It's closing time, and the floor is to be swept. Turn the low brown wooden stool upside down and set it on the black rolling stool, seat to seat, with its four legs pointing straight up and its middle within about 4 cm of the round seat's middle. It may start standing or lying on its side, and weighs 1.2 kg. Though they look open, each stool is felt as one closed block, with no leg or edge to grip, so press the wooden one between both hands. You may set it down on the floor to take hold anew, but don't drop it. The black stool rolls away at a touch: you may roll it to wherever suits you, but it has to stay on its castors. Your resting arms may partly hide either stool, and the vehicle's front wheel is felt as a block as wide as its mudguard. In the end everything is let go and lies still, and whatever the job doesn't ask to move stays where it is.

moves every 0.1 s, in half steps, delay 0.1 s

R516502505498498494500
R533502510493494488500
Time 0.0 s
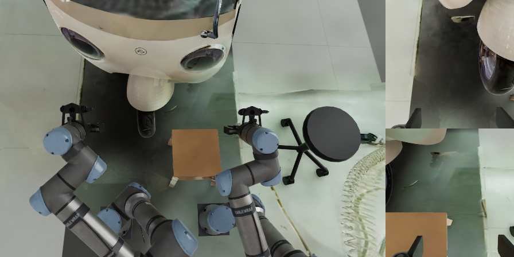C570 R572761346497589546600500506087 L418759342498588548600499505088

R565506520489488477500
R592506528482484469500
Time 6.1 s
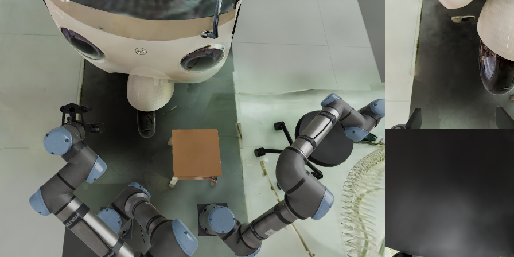C570 R726803366518598508456500590087 L418759342498588548600499505088

R413496459
R417496461500500502500
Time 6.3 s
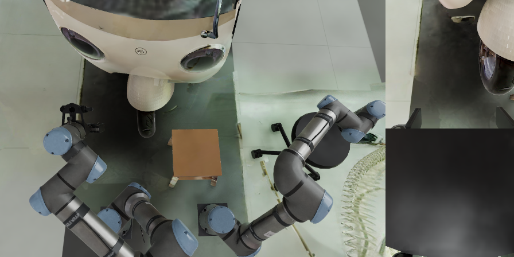C570 R721803364517598508456500590087 L418759342498588548600499505088

R422496463
R430498466
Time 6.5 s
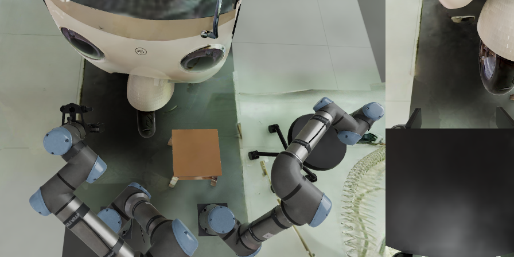C570 R716803361517598508456500590087 L418759342498588548600499505088

R436498470498500502500
R444498475
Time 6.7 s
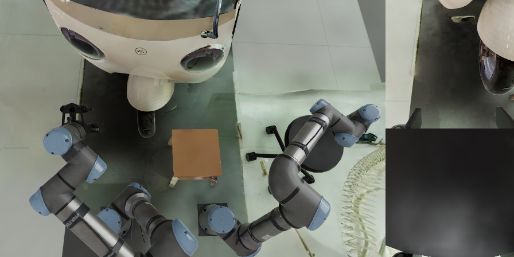C570 R712803359517598508456500590087 L418759342498588548600499505088

R451498479
R459496482498500504500
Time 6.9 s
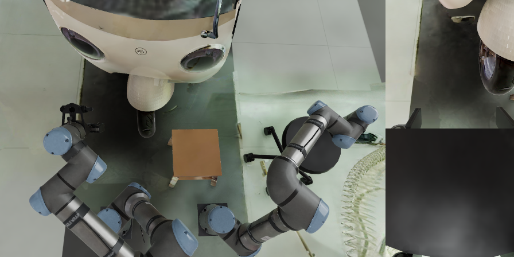C570 R708803358516598508456500590087 L418759342498588548600499505088

R465496484
R473496488
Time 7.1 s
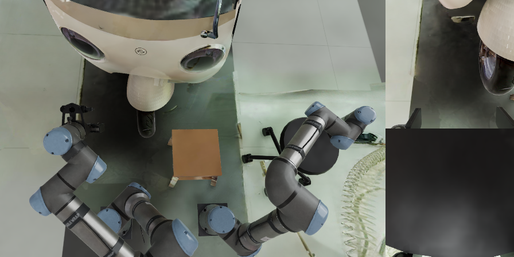C570 R706803356516599507456500590087 L418759342498588548600499505088

R477496489
R486498493
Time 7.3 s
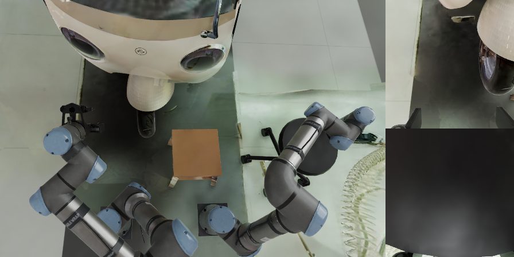C570 R704803356515599507456500590087 L418759342498588548600499505088

R490498497
R494498498
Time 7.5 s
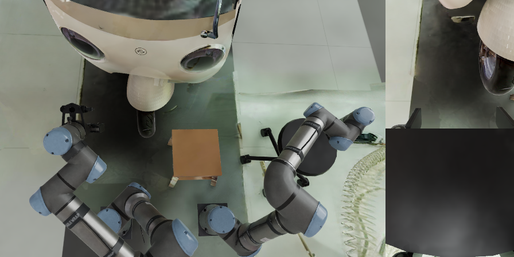C570 R703803355515599507456500590087 L418759342498588548600499505088

R496498500
R498496500
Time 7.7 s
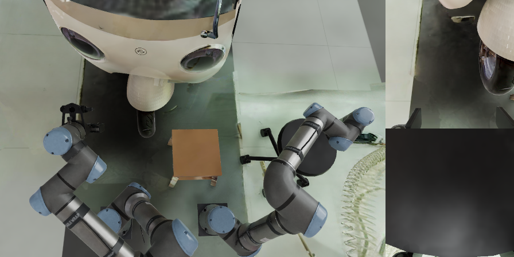C570 R703803355514599507456500590087 L418759342498588548600499505088

R498496502
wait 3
R505496518500494498500 L506508500498504500500
R512492535500490496500 L510516499498506502500
R512486569500478492500 L524534497494514502500
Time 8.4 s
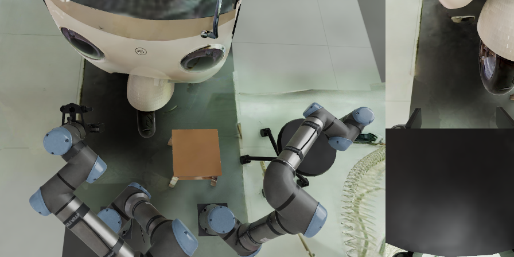C570 R702802356515599507456500590087 L418759342498588548600499504088

R512486597497468490500 L534552496490520505500
R490484637495450486500 L556580491486534507500
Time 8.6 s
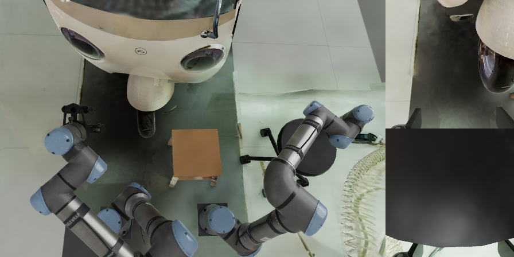C570 R703801359516598508453501588087 L419761342499588547600500502088

R468484666493438482500 L571602486482544507500
R433494676489428485500 L587626481479554509500
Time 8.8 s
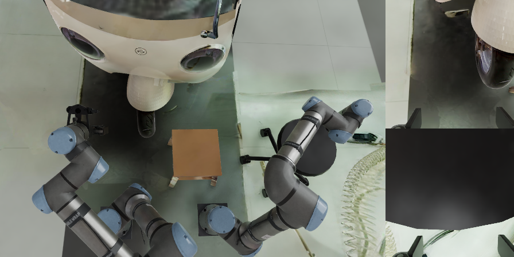C570 R703800366517598509445503583087 L422765341501589545600501496088

R401504678485424487500 L599640476477562509500
R367526658482426495500 L604648472477566509500
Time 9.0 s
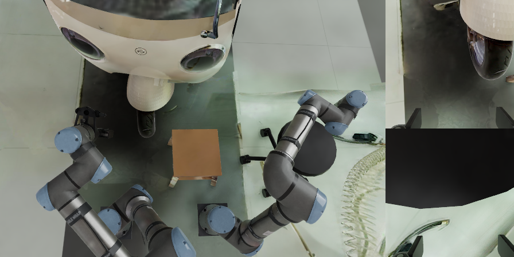C570 R700799377520598509434506574087 L427772340504591541599502486088

R342544636478432501500 L608650467477566509500
R324564601475440510500 L606646463479566509500
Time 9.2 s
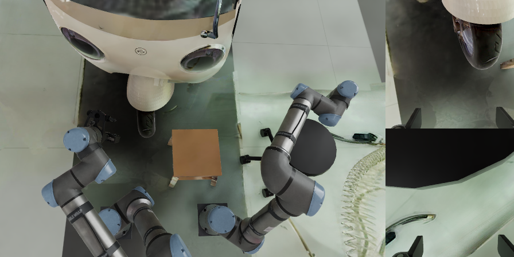C570 R692800387520598509423510563087 L433781339507593535596503472088

R310578574471448514500 L602642462481564509500
R302592542467458520500 L598634460482560507500
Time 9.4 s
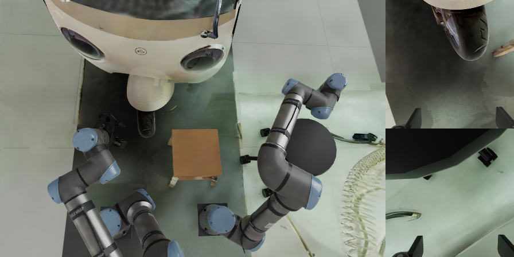C570 R682803394518598507415512552087 L440789337510595530591503459088

R299600518465466522500 L594630460484558507500
R297604494465472524500 L592624458486554505500
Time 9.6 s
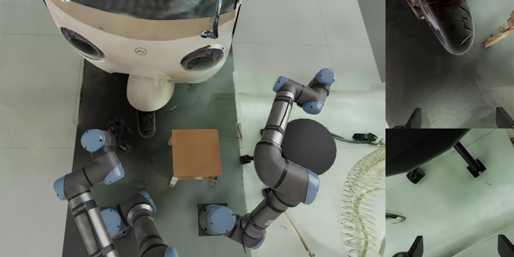C570 R670808398514599502410511543087 L446798335512596525585503448088

R298606478464478526500 L590620456488552505500
R299606462464484526500 L589618452488552505500
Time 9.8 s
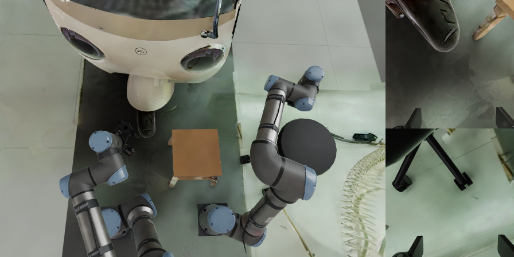C570 R658815398509600495407510536087 L451805332513597521579502438088

R301602454464488526500 L589616450490550503500
R302600444464492526500 L589616446490550503500
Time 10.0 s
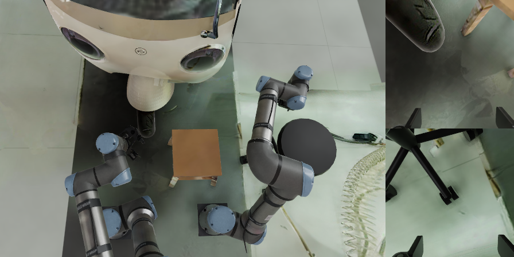C570 R646821396503599488405507532087 L457812330514598517571502430088

R304600438464496526500 L589616444492548500500
R306600434461500524500 L589614440492546500500
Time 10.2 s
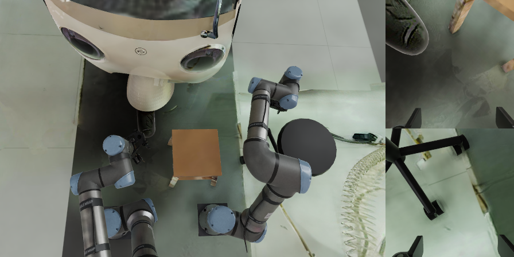C570 R634827393498598481405504530087 L462819327515598513564500423088

R305598432461502522500 L590614438494544498500
R322590435463504520500 L583602441494538498500
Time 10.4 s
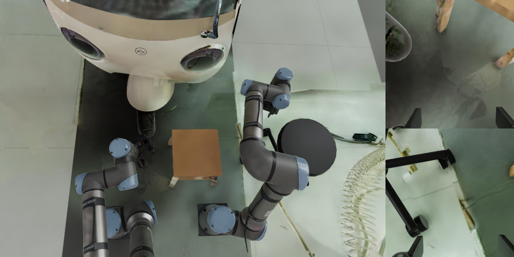C570 R622833390493596473404501529087 L467826323517598510556499417088

R338584440465504516500 L575592445496534498500
R367570450471504512500 L561574454496526496500
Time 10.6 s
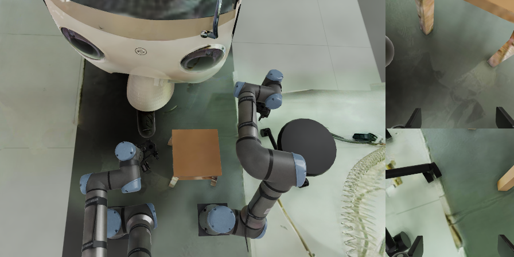C570 R611838386489593466404499530087 L472832320517598508549498413088

R393556458477504509500 L550558463498520496500
R428540470482502505500 L532540474498514498500
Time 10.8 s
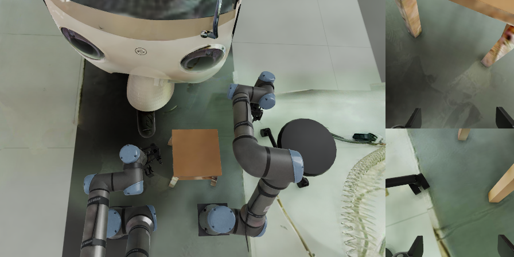C570 R602843383486591460405498530087 L476837317518598506544497410088

R455526481488502503500 L521524485500508498500
R475516489494502502500 L511514491
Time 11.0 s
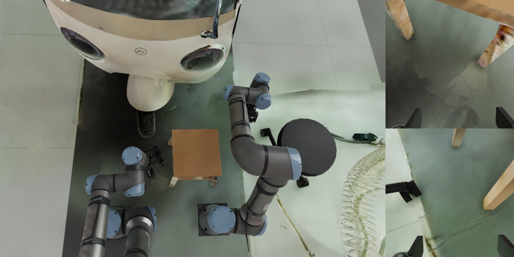C570 R597845381484589457405498531087 L479840315519598505541496409088

R490510495 L506506496
R496506496 L504504498
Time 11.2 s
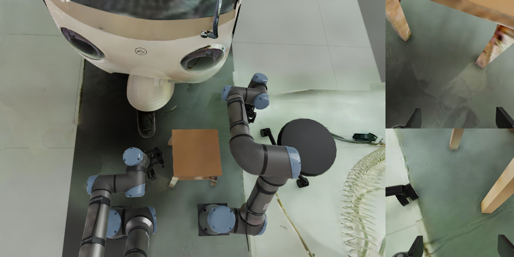C570 R595846380484588456405498531087 L479841315519598505540496408088

R498506498
R500504498
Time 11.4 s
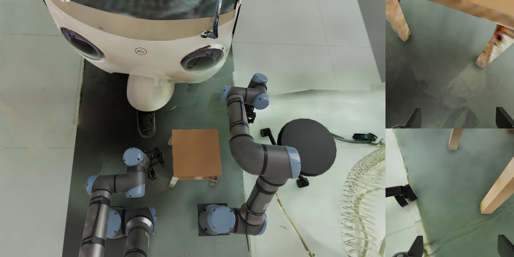C570 R595846380483588455405498532087 L479841315520598505540497408088

R500504498
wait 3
R478512501496504502500 L507508488500512502500
R454520503494508502500 L516518475498522504500
R408536502488516505500 L533536454500538504500
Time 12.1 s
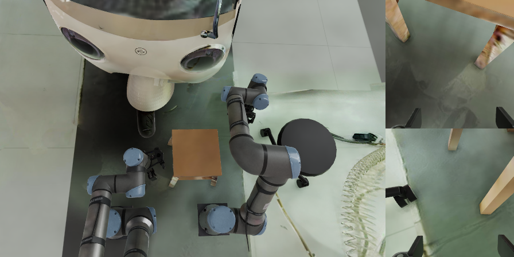C570 R594847380483588455405498532087 L480841314520598504538496408088

R370550502482522507500 L548552437500550506500
R349558483476520507500 L572564439506540498500
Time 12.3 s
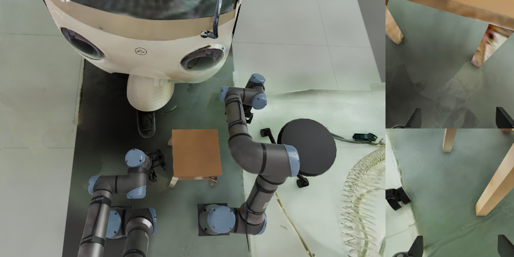C570 R590848380481587454406498535087 L482843312519598503532497405088

R339564464470514508500 L591574446509530489500
R360560446468508506500 L598574468511508479500
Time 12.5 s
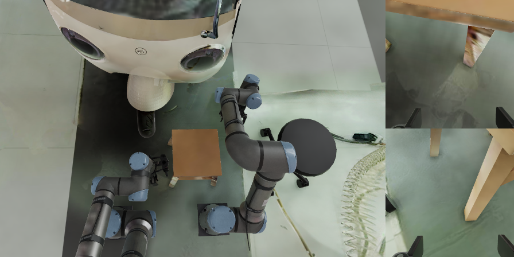C570 R581852379477584451408498539087 L486847308519598502522497403088

R382552435468500504500 L601572484510490471500
R410542433470498504500 L590564498508476465500
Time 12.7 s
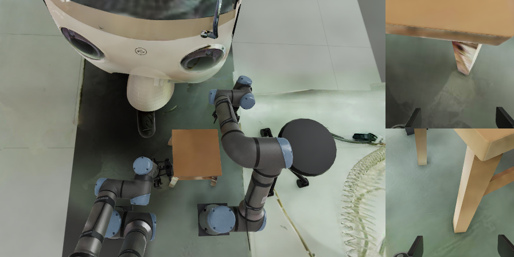C570 R572855377475581447409499541087 L492851306523597503519499402088

R432534438474494502500 L581554509506470464500
R451526447480494501500 L565542514502470468500
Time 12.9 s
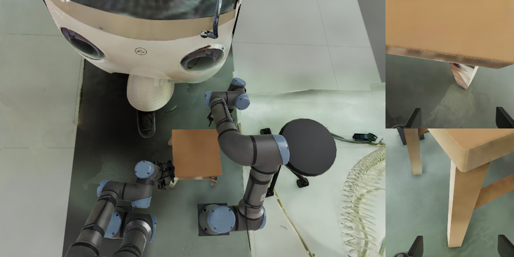C570 R566858373474577441409501541087 L497856306529595506523499403088

R463520456484494501500 L553532519502472470500
R472514468488496501500 L537522518501476476500
